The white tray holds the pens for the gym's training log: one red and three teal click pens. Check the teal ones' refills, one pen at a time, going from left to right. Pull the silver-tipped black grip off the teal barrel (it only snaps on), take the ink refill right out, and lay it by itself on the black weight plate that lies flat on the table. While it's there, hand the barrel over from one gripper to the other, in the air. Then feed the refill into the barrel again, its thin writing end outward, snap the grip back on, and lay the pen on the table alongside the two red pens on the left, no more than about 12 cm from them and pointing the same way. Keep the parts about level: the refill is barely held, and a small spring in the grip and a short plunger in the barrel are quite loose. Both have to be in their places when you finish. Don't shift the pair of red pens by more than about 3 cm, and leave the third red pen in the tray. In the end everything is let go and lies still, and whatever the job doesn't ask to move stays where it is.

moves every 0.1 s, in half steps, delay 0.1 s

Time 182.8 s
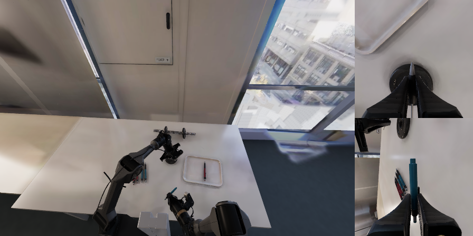C545 R491717311453548574534587465009 L494721371520598498423514437009

L510530501500508496491
L512536495
L512534493
L510528493
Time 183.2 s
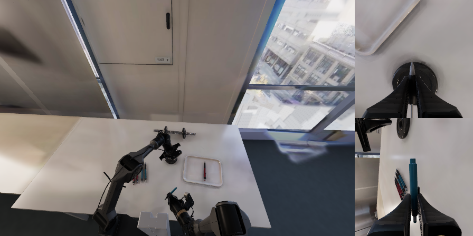C545 R491717311453548574534587465009 L494723372521598498422516440009

L510522493
L512520493
L512520493
L512518493
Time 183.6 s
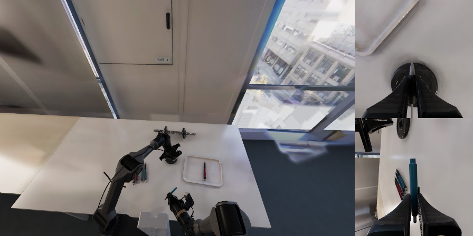C545 R491717311453548574534587465009 L494724372521598498422516440009

L510516493
L508510494
L504504496
L504502498
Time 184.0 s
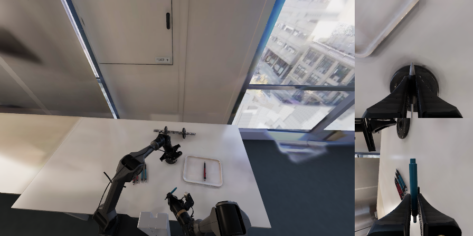C545 R491717311453548574534587465009 L495726371522598497422515439009

hold
hold
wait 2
L509506483500502500491
L516512469500504502491
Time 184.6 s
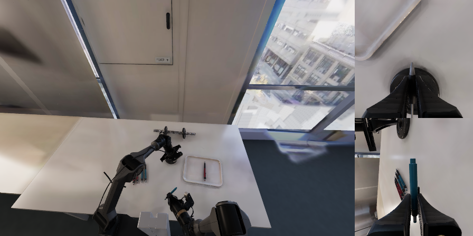C545 R491718311453548574534587465009 L495726371522598497422515440009

L520514463
L520512467
L515510479502502500491
L509508487
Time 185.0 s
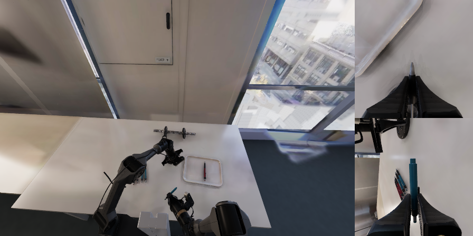C545 R491718311453548574534587465009 L498731364520598495419514443009

L505506492502500500491
L505506492
L506502494
L504504496
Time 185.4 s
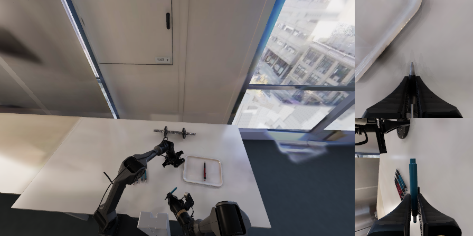C545 R491718311453548574534587465009 L499733363520598495419514443009

L502508498
L500508500
L500508500
L500506498
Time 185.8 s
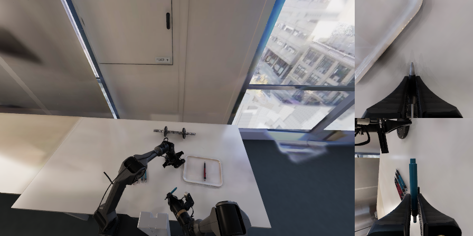C545 R491718311453548574534587465009 L499734363520598496419515443009

L500506498
L500504498
hold
hold
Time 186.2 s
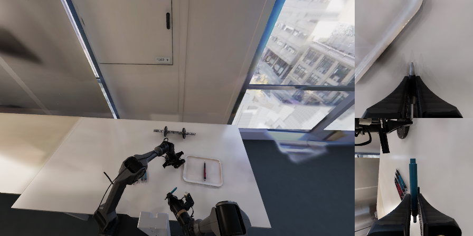C545 R491718311453548574534587465009 L499734363520598496419514443009

hold
L502502494
L505500488
L505500488
L507498488
L509494487
L509494491
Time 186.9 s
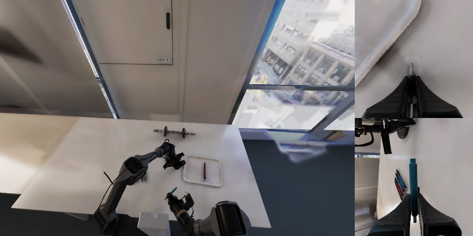C545 R491718311453548574534587465009 L500735361520598495419514443009

L506492494
L502492498
L500492500
L500492500
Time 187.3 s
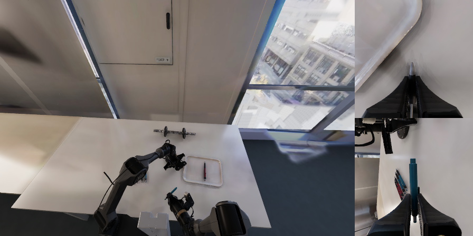C545 R491718311453548574534587465009 L501735360520598495419514443009

L500492500
L500492500
L500494502
L502496502
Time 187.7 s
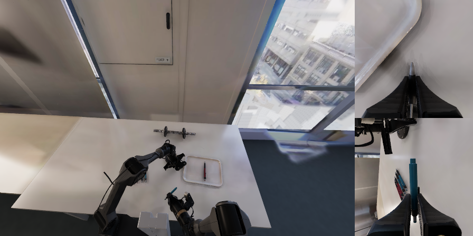C545 R491718311453548574534587465009 L501735360520598495419514443009

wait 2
L504498498
L506498494
L507498490
L509500485
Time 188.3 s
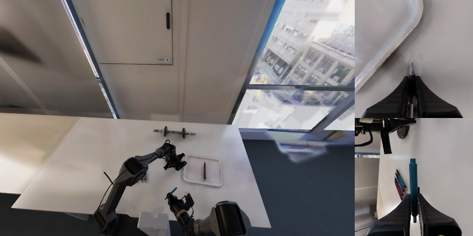C545 R491718311453548574534587465009 L502734359520598496420514442009

L505502490
L502502494
hold
hold
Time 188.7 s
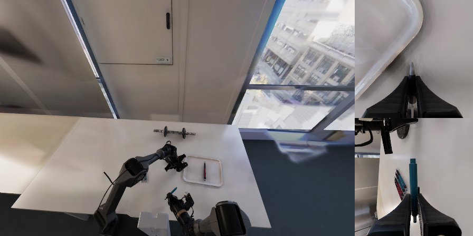C545 R491718311453548574534587465009 L503734357520598496419514443009

hold
L498496500
L498490500
L498480500
L498474500
L498468504
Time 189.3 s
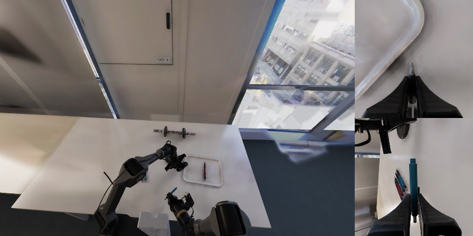C545 R491718311453548574534587465009 L504732358521598496420515442009

L496466506
L489472513
L483478519
L480488525
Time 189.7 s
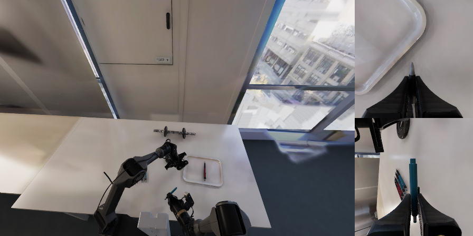C545 R491718311453548574534587465009 L503728359521598496420515442009

L478496525
L481510519
L485524513
L490524507
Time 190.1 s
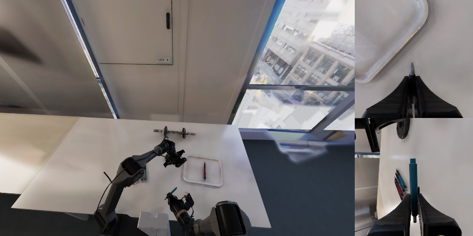C545 R491718311453548574534587465009 L501727362522598497420516441009

L492528504
L492528502
L494530502
L494526502
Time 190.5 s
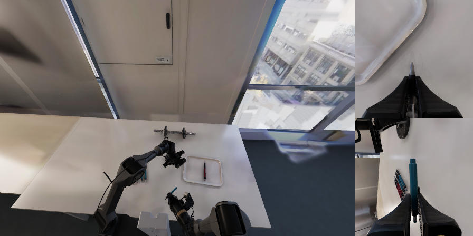C545 R491718311453548574534587465009 L501730362521598497420515442009

L494524502
L494526500
L494524500
L494524500
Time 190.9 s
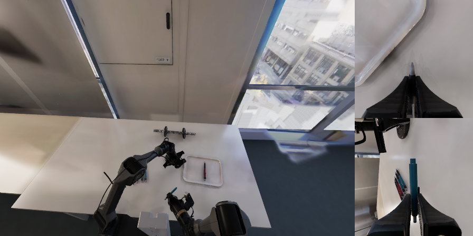C545 R491718311453548574534587465009 L500732362521598497420515442009

L496520500
L496516500
L496514500
L496512500
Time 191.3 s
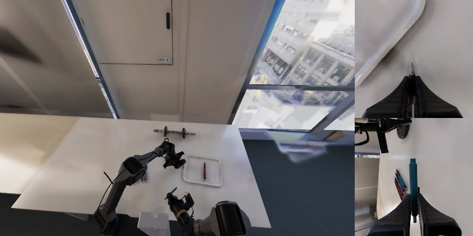C545 R491718311453548574534587465009 L500733362521598497420515442009

L496512500
L496512498
L498510500
L498506500
hold
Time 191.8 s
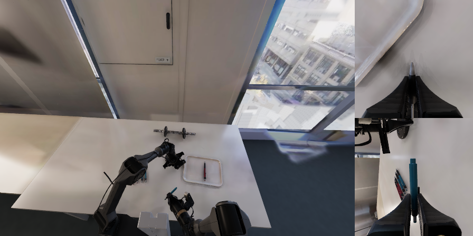C545 R491718311453548574534587465009 L500734362520598496419514442009

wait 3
L504498496
L505498492
L511498483
L519498477
L520496473
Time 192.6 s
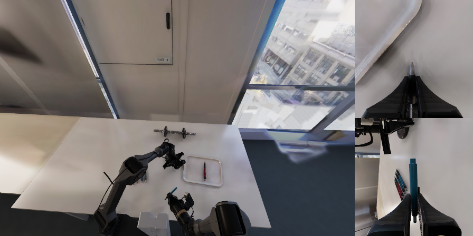C545 R491718311453548574534587465009 L500735361520598495419514442009

L520492475
L517490479
L517488483
L515488485
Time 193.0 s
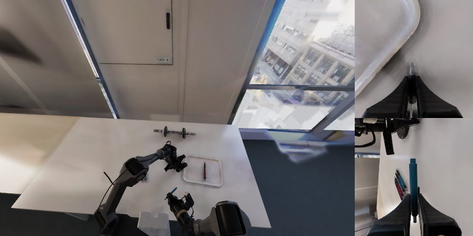C545 R491718311453548574534587465009 L503736357519598495419513443009

L515490485
L513490487
L509490491
L506490494
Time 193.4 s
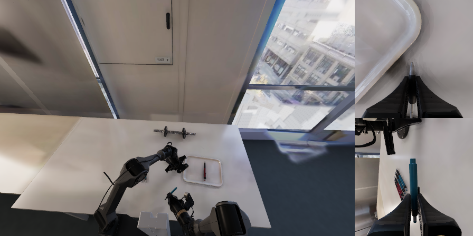C545 R491718311453548574534587465009 L504736355520598495419513443009

L504490498
L504490498
L504490498
L504490498
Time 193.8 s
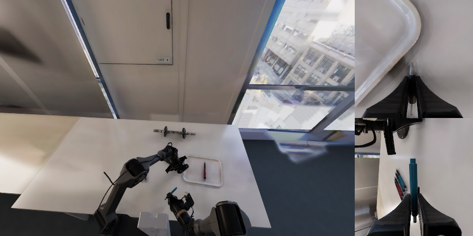C545 R491718311453548574534587465009 L504735355520598495419513443009

L502490500
L502494500
hold
hold
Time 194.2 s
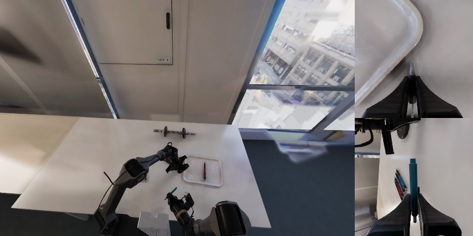C545 R491718311453548574534587465009 L505734355520598496420514442009

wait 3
L496498504
L494496506
L491496513
L487496521
L484496529
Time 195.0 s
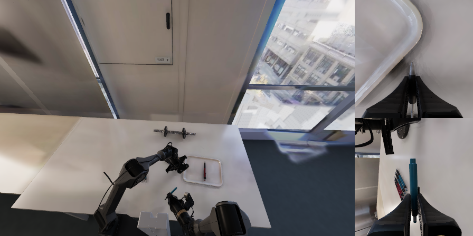C545 R491718311453548574534587465009 L505734356520598496420514442009

L482498529
L485502519
L487506513
L487508513
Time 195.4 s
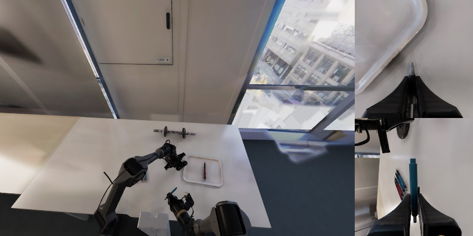C545 R491718311453548574534587465009 L503732360521598498420516442009

L485508513
L487508511
L490512507
L494514504
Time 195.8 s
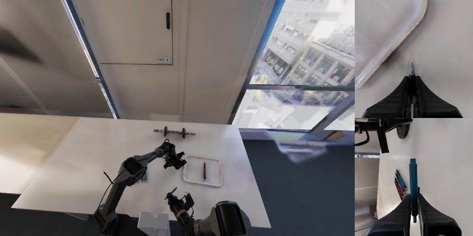C545 R491718311453548574534587465009 L501733362521598498420516442009

L494516502
L496514502
L496512502
L496510502
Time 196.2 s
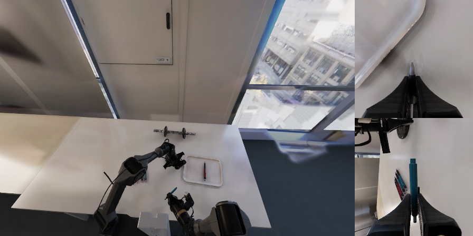C545 R491718311453548574534587465009 L501734362521598497420515442009

L498510502
L498510502
L498510502
L498506502
hold
